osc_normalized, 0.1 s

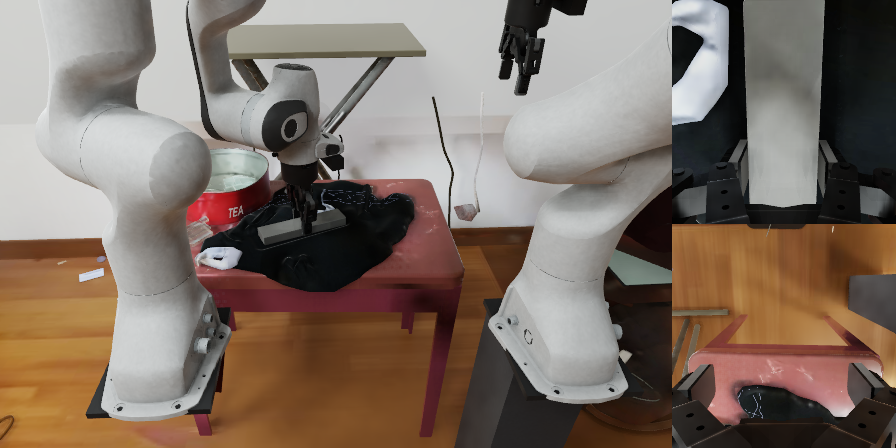R 336 -314 309, 3 0 -100, -100 1 -3, 85. L 298 102 28, 0 0 -100, -93 -38 0, 41. Camera -551 63 584, 83 -3 -55, -4 -100 0

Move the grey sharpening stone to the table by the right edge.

[0.000, 0.000, 0.000, 0.000, 0.000, 0.000, -1.00, 0.000, 0.000, 0.000, 0.000, 0.000, 0.000, 0.98]
